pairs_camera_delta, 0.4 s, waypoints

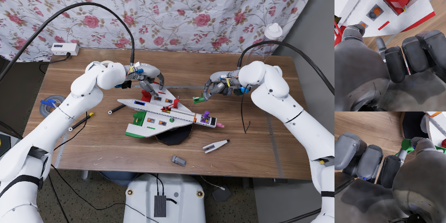R 162 -58 845, -41 72 56, -19 53 -82, 13, tips -35 -156 229, -33 -178 232, -13 -144 135, 8 -147 132, 28 -154 129. L -38 -85 853, 16 60 78, 34 -78 53, 28, tips -60 147 225, -60 184 225, -25 147 126, -5 154 128, 13 161 121. Camera 947, 1 -43 -90

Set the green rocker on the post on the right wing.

R: position x=-56 y=+11 z=-38 rotation rx=+7.3 ry=+11.3 rz=-28.0 grip=-13 thumb thumb_x=+0 thumb_y=+0 thumb_z=+0 index index_x=+0 index_y=+0 index_z=+0 ring ring_x=+0 ring_y=+0 ring_z=+0 | L: position x=-1 y=+0 z=+0 rotation rx=+0.0 ry=+0.0 rz=+0.6 grip=+2 thumb thumb_x=+0 thumb_y=+1 thumb_z=+0 index index_x=+1 index_y=-1 index_z=+0
